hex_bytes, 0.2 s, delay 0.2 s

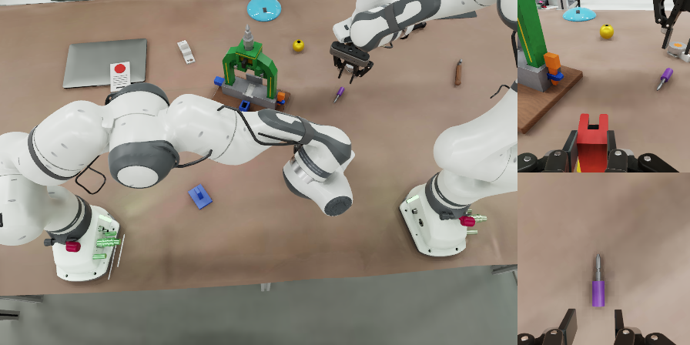R 296 981 805, -7 99 -11, -85 0 52, 39. L 158 970 565, -6 50 86, 100 0 7, 29. Camera 1057, -1 91 41, 100 1 0

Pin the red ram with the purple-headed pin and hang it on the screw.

7FD8028DB7F77D881E905800800800800800800FFE
